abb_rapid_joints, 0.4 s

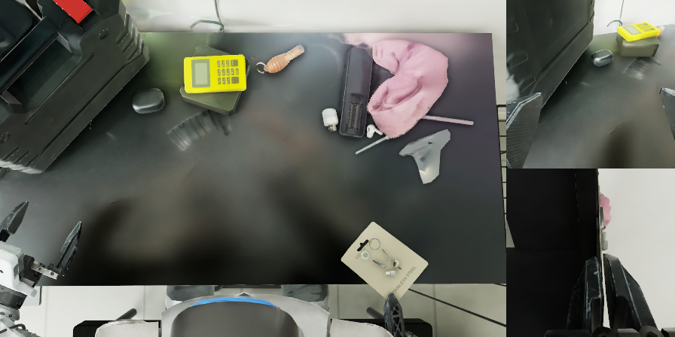R joints 43 -22 -3 38 -90 -24 -89, 25 -258 1, 100 10 -1, 1 -1 100, 2. L joints 18 20 75 -38 -20 47 -83, 161 290 153, 90 -35 -28, -35 -94 4, 82. Camera 148 -3 881, 12 -1 -99, 0 -100 1
T_ROB_R: MoveAbsJ [42.9,-22.1,-2.8,37.6,-90.1,-23.9,-89.2], vmax, fine, tool0;
T_ROB_R: g_MoveTo 2.1;
T_ROB_L: MoveAbsJ [17.9,20.5,74.5,-37.9,-20.3,46.9,-83.1], vmax, fine, tool0;
T_ROB_L: g_MoveTo 82.2;

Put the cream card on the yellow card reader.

T_ROB_R: MoveAbsJ [41.9,-22.1,-2.8,37.9,-90.0,-23.9,-89.6], vmax, fine, tool0;
T_ROB_R: g_MoveTo 0.5;
